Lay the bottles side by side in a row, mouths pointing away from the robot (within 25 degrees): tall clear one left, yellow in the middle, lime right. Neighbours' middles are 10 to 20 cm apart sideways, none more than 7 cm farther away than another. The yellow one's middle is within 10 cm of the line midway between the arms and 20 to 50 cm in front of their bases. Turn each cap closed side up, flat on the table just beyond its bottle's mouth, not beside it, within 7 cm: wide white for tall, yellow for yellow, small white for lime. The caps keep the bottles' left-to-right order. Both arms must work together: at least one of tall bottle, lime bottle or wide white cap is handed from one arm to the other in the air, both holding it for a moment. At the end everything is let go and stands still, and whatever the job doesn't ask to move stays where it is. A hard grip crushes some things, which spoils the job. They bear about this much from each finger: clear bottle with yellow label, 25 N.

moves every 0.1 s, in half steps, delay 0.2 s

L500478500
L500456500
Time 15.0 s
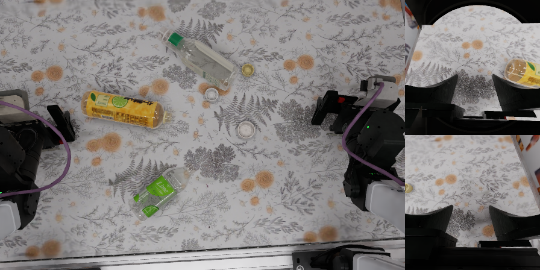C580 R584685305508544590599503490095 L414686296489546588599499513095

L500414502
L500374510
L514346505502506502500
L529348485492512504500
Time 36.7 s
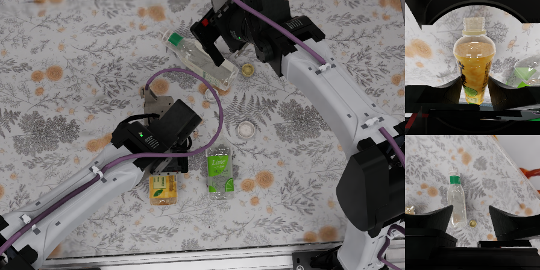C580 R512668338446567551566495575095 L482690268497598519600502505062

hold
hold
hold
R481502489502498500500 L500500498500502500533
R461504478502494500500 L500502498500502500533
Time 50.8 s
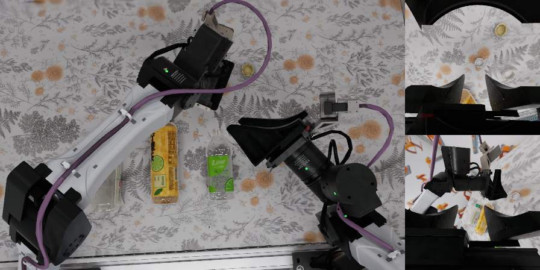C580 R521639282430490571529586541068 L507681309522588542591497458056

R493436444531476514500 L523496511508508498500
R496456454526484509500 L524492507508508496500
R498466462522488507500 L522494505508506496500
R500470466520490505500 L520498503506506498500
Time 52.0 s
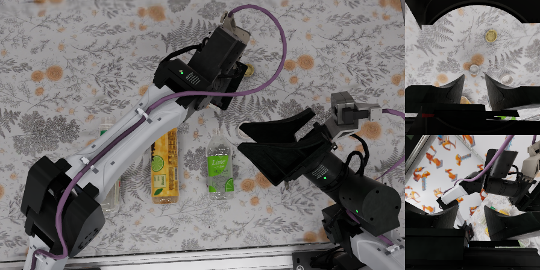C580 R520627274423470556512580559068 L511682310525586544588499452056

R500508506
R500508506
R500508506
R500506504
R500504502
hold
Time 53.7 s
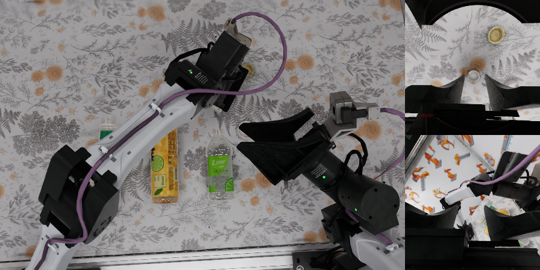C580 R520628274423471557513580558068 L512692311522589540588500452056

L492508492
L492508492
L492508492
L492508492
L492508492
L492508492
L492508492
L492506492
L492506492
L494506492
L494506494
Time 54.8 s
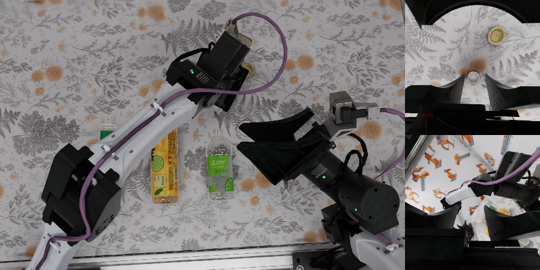C580 R520629274423471557513580558068 L512693311521589540588500452056

L496506496
L496504496
L498504496
L498504498
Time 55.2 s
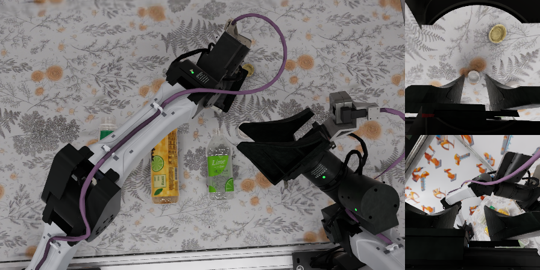C580 R520629274423471557513580558068 L512693310521590539588500452056

L498504498
L498502498
L498504498
L498504498
L498504498
L498504498
L498502498
hold
L498502498498500500460
L498504498498500500460
L498502498500500502460
L498502498500500502470
L498502500500500502470
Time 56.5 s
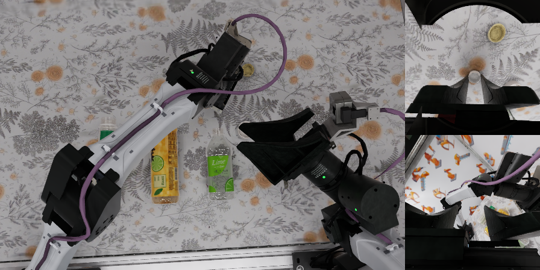C580 R520629274423471557513580558068 L512693310522590539588500452031

L496502500500498502470
L496482500502498500490
L498464500506500496490
L496424496501494488490
L495386490497488480490
L495342476476472461490
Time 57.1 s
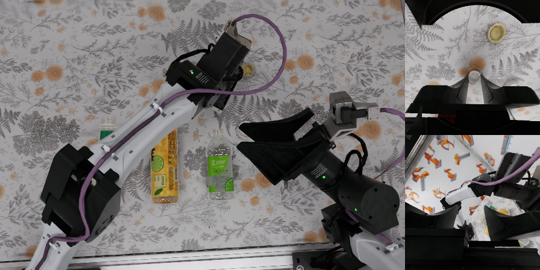C580 R520629274423471557513580558068 L511693309521590538588500452031

L498302468457456440490
L502276466444444425490
L502272456434438419490
L503284434424438418490
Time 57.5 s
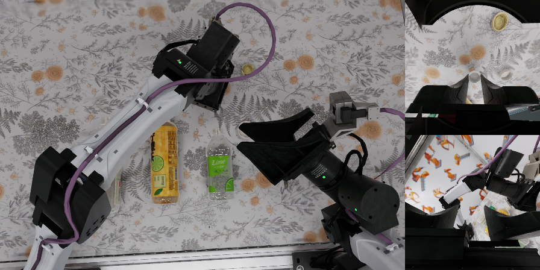C580 R520629274423471557513580558068 L508684305526593526593483466031

L508296420418442418490
L512296416416442418490
L512294416416442416490
R483492513 L510298424420446420490
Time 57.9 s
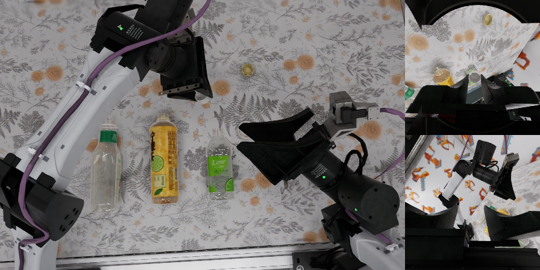C580 R520629274423471557513580558068 L505662300550586506586449510031

R469486524 L511300434426448420490
R456480536 L516316459444456427490
R450476544 L516332469457462434490
R466480534 L517360489480476449490
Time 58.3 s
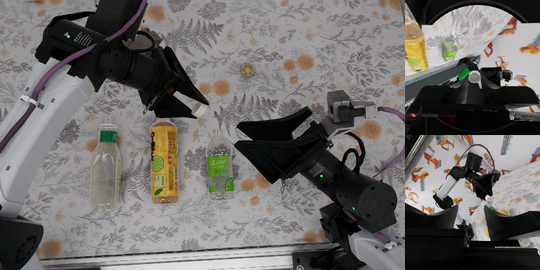C580 R517628276423471557513580558068 L503643287575565491555446564031

R481488525 L512386499496488462490
R489494515 L512406507507496470490
R489494511 L506420504511500477490
R490494509 L504424500513502479490
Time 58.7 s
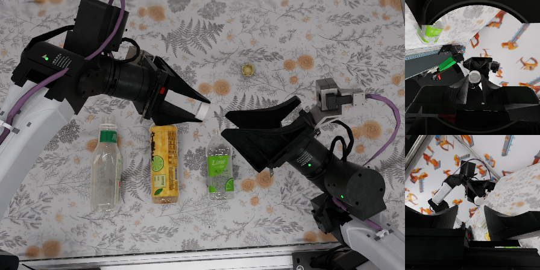C580 R514626279423471557513580558068 L504635285584554493539450577031

R490494509 L502426500515502479490
R492494508 L502432500515502483490
R494498504 L500442498515502487490
L502462498510502491490
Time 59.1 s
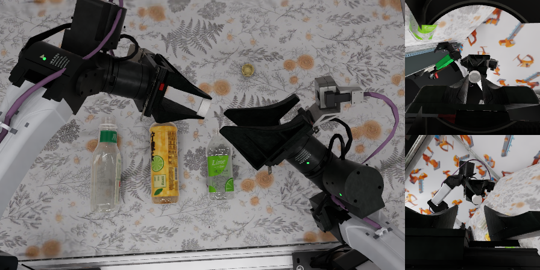C580 R513626280423471557513580558068 L505631286586550493537448577031

L502482502506500496490
L502498504
L500504504
L500504504
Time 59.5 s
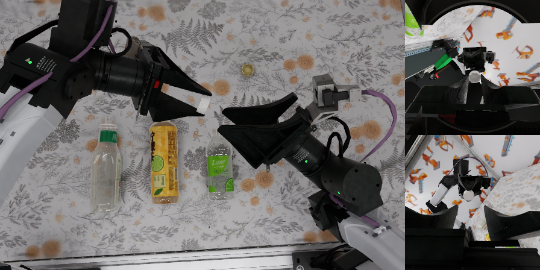C580 R513626280423471557513580558068 L505625285589546495534442574031

L500506502
L500506502
L500508502
L500508502
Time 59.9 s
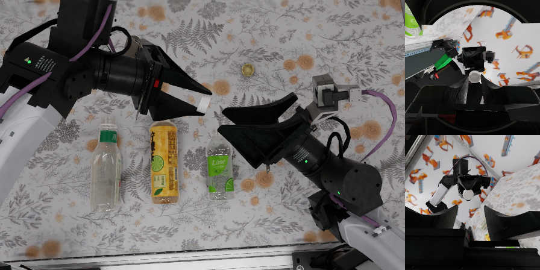C580 R513626280423471557513580558068 L505624285589546495534441573031

L500508502
L500508502
L500508502
R494488508 L500508502
R487478513 L500506502
R479474519 L500506502
R477480521 L500506502
R477494521494502498500 L500506500
R481500521494502498500 L500504500
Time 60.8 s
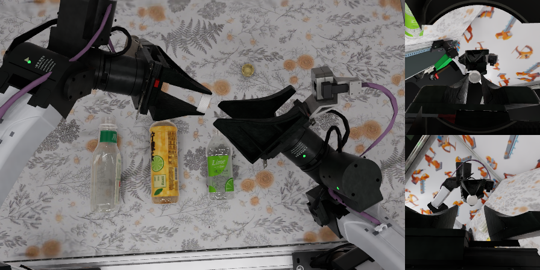C580 R510621282423469556512579560068 L505625285589546496534441573031

R483504517494502498500 L500504500
R487504515
R492504510 L500504500
R496504506
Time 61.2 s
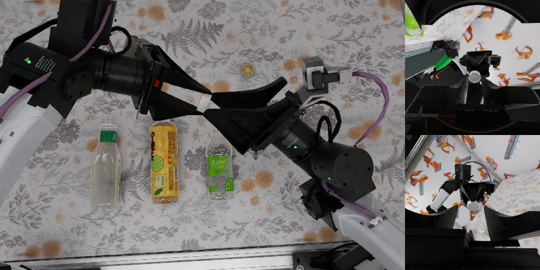C580 R507620285423470557513580559068 L505625285589546496534441573031

R500504504
R500504502
hold
hold
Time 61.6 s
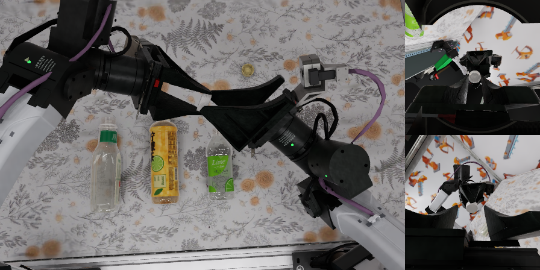C580 R506620286423472558513581558068 L505625285589546496534441573031

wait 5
R500500500500500500460
R500500500500500500460
R500500500502500500460
R500498498502498500469
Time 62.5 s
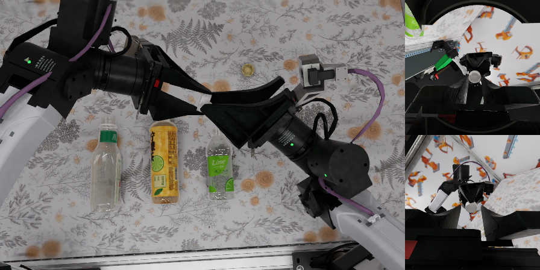C580 R506620286423472558514581557031 L505625285589546496534441573031

R500498498502498500470
R500496498502498500470
hold
R500496498
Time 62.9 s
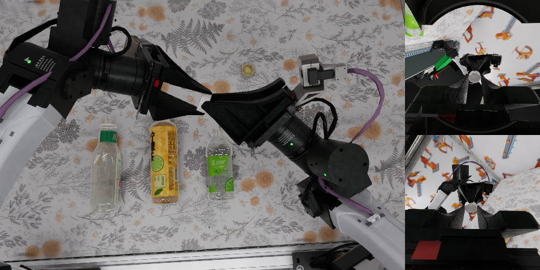C580 R506621286423472558514581557031 L505625286589546496534441573031

R500496498
R500496498 L500502498500500500531
R498496496 L500502498500500500531
R498496496 L500502498500500500527
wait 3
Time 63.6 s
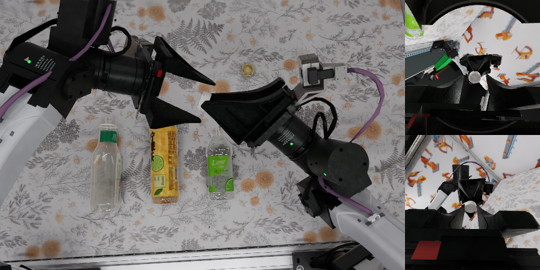C580 R506620286423472558514581557031 L505625286589546496534441573061

hold
R514510491498502496490 L476490499
R529524483496502492490 L454478500
R530550491487504475490 L430474495524494497500
R530576503476508459490 L419466486550488494500
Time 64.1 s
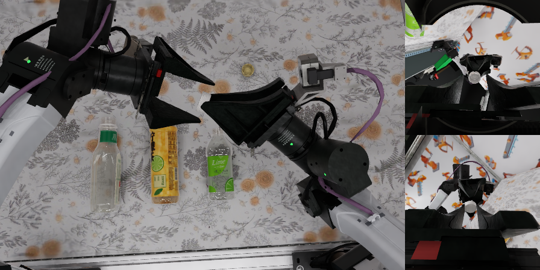C580 R506620285423472557513580558031 L503626286588547496534443575061

R519608521463510438490 L429468468580484492500
R510634535454512424490 L448458467611480489500
R510646543450514413490 L461456482631476488506
R518660541447516407490 L464460500639472489506
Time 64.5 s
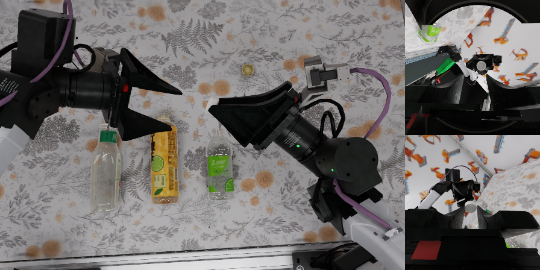C580 R509628288421493561533580551031 L490629280587547512528431566061

R522680539443520401490 L463460512643468489507
R526694531439520397490 L461452516645464489500
R533692524439520397490 L459440514647464487505
R541680520443520397490 L457426510649462487500
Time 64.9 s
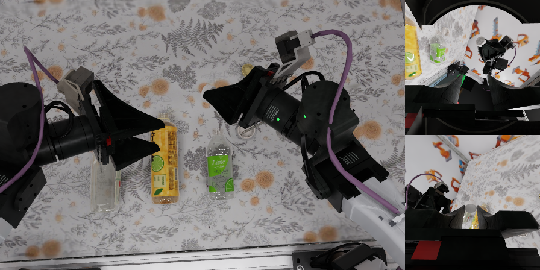C580 R507644297431536563565568533031 L485636274585531543521406527070

R549670516445520395490 L460416506641466487505
R554660511445520395490 L460410500633466489500
R558652495449518403490 L466402496617472488500
R565644481452516412490 L470404495601476489500
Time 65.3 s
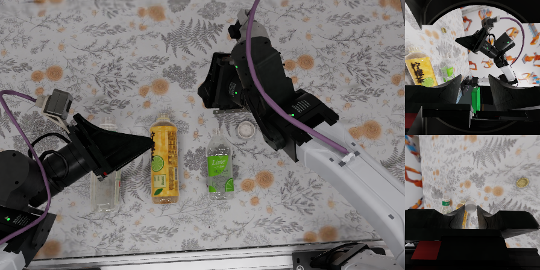C580 R505665306459574553591539515031 L480640273578503562519404481075

R568624461459510430490 L478414497575482490500
R564600455467508446490 L482424495557486491500
R556572453474506461490 L486432497542488492500
R544552460482504469490 L488446497532490494500
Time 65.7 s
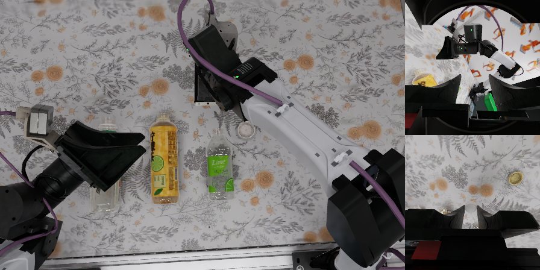C580 R508684307486591540599512506031 L478634273574482565519413455075

R534536470485502475490 L490458498524492495500
R531526472489502479490 L490464498522492497500
R531522474489502481490 L492470498518494497500
R531520474489504481490 L494476496514496497500
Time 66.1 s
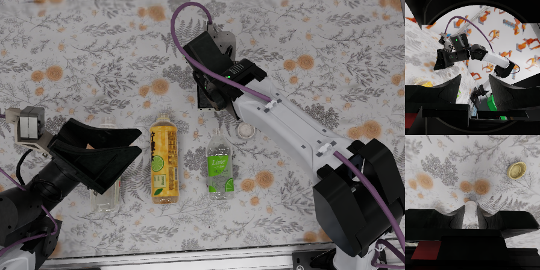C580 R510688305491593537600507505031 L477631273573477564518416449075

R531520474489504481490 L496482496510498498500
R531520474489504481490 L498488496
R529520475491502484490 L498494498
R521516479493502488490 L500494498
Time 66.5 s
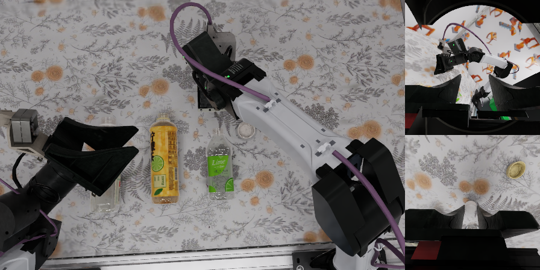C580 R511688305493593536600505505031 L476629273571472564519419444075

R515510485494502492490
R508508490496502496490
R506506492
R502504496
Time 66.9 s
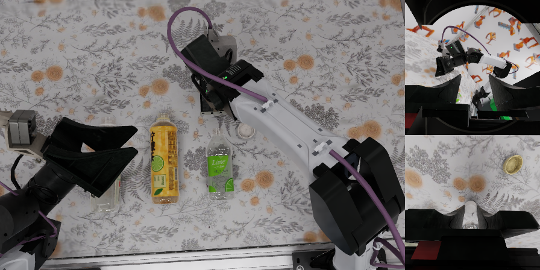C580 R513689303499594534600500504031 L476628272571471564519420443075

R502504498
R500504498
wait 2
R502504498
hold
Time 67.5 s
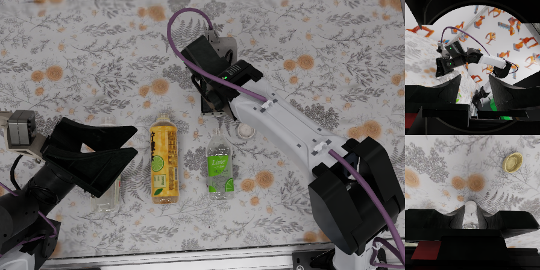C580 R513690302499594533600499504031 L476627272571471564519420443075

hold
hold
hold
hold
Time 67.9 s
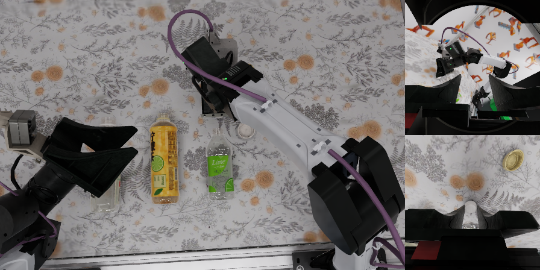C580 R514690302500594533600499504031 L476628272571471564519420443075

hold
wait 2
R498498500500500500523
R498498500500500500523
R498498500500500500521
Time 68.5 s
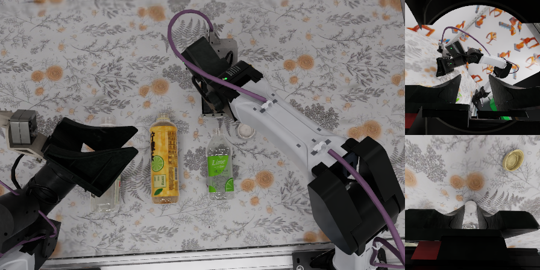C580 R514690302500594533600499504031 L476628272571472564519420444075

hold
hold
hold
hold
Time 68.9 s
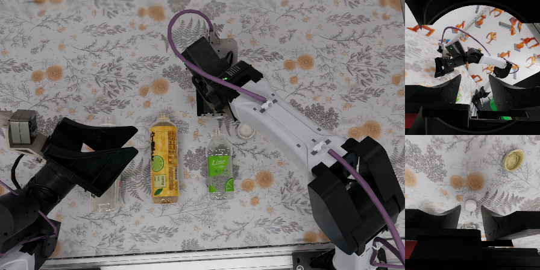C580 R514690302500594533600499504053 L476628272571472564519420444075

R498476508506500504500
R497452516510498508500
R501414522517504517500
R503374526523510525500
R536374494516546531500
R570394457506580536500
R590448426490598532507
R590488416481604527507
